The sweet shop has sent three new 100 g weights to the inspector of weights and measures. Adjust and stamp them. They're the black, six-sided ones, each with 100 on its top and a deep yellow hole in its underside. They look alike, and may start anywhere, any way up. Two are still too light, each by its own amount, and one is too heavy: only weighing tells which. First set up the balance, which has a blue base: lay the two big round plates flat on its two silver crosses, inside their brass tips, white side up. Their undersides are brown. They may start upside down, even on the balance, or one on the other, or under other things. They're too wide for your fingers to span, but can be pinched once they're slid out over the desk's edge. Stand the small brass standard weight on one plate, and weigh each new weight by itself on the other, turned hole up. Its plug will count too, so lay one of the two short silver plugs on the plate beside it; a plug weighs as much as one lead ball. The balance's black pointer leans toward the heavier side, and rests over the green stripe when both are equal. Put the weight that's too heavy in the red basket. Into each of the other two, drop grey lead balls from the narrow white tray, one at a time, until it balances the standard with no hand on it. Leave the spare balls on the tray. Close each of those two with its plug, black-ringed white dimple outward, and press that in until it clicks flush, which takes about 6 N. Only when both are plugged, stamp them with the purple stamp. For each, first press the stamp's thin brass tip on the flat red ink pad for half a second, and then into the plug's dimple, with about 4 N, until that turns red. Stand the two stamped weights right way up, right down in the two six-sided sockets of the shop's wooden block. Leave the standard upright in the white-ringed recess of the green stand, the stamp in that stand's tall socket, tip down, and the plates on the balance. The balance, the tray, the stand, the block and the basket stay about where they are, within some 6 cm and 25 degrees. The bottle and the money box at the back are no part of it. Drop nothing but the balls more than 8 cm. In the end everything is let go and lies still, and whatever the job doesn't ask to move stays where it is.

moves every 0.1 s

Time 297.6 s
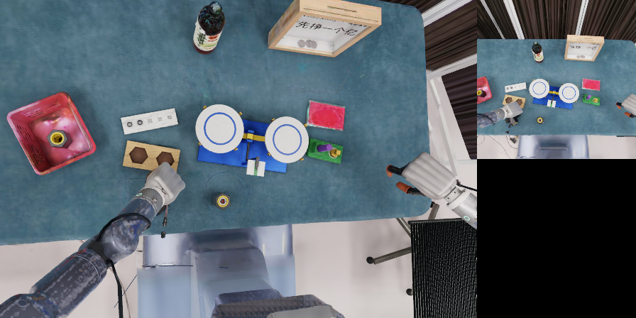C575 R657683248482596481428500570027e675583195 L502713234486581444565550557050e463595206

L496500504489491490500
L498500503488491490500
L499500502493495495500
hold
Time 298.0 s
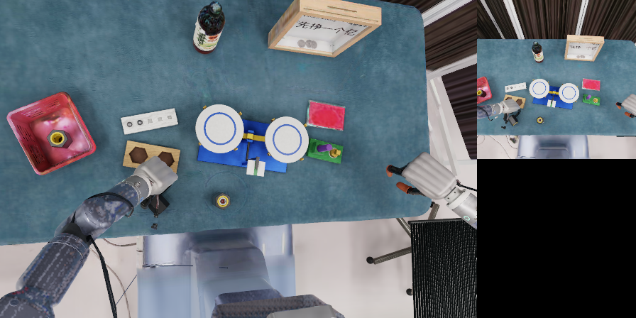C575 R657683248482596481428500570027e675583195 L501713235500575434565550557050e463597205

hold
hold
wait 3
L500502499
L500503498500498500500
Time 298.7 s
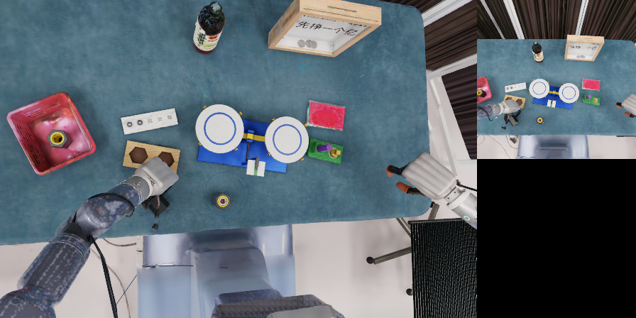C575 R657683248482596481428500570027e675583195 L501714235500575433565550557050e463597205

L499503498500498500486
L500503499500499500486
L500502500500500500460
L499501501500500500461
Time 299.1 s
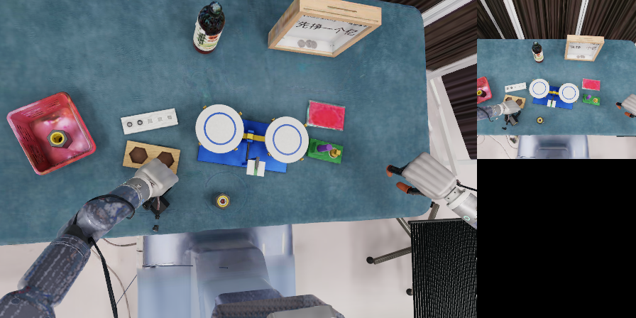C575 R657683248482596481428500570027e675583195 L502715234501574433564551557040e463598205

L499501502501500500465
L499500502501500500465
L499501502501500500465
L499501501
